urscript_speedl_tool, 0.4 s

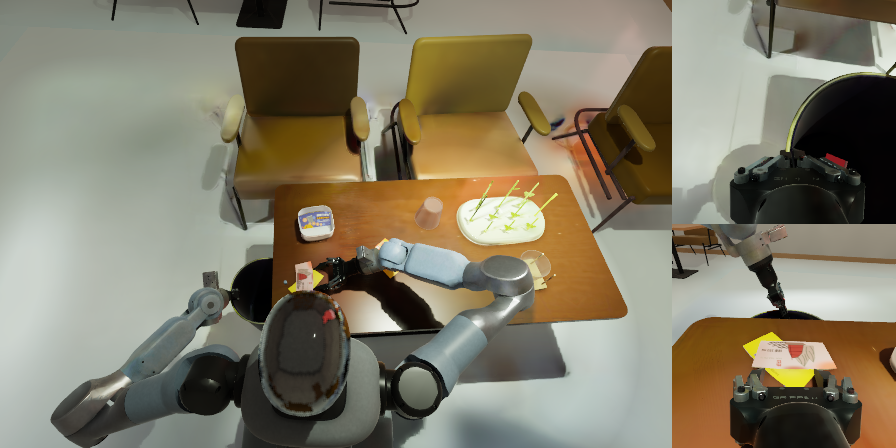R -52 1172 455, -85 53 -7, -8 -1 100, 67. L -350 1275 439, 2 90 43, 99 -8 13, 4. Camera 1778, 1 87 50, 100 -2 0

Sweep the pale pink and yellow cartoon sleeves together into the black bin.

speedl(in_tool([0.027, 0.000, 0.043, 0.00, 0.00, 0.00]), a=5) # right
rq_move(92) # right
speedl(in_tool([0.000, 0.000, 0.000, 0.00, 0.00, 0.00]), a=5) # left
rq_move(255) # left
